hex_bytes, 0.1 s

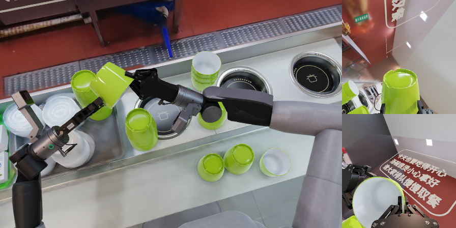R -111 552 355, -87 -47 13, 47 -73 49, 3. L -185 601 310, 79 -31 54, 5 -83 -55, 70. Camera 1047, 0 91 41, 100 0 0

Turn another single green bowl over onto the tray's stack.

800800800800800800FFF802806825800800800000
